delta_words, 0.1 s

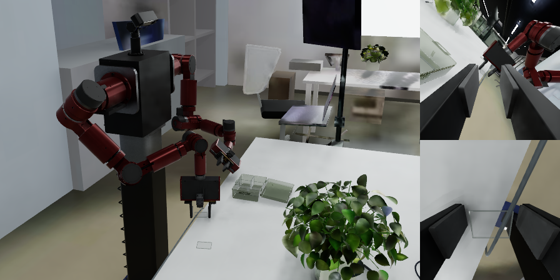R -37 852 1509, 0 100 -5, -100 0 1, 58. L 54 756 1754, -15 1 -99, -71 -70 10, 25. Camera 866, 0 34 94, 100 0 0

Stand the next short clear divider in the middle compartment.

R down 2 tipaway 0 close 1 L tipaway 0 close 1
